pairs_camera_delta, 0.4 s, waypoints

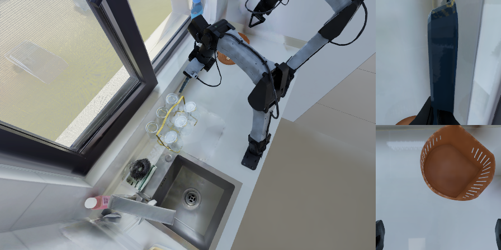R 325 -517 787, -29 20 94, 50 -80 33, 98. L 41 -265 757, -23 14 96, -81 -58 -11, 5. Camera 818, -8 -41 -91

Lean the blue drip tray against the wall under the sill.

R: position x=+0 y=+0 z=+0 | L: position x=-8 y=+14 z=+11 rotation rx=-6.4 ry=+0.1 rz=-3.7 grip=-5
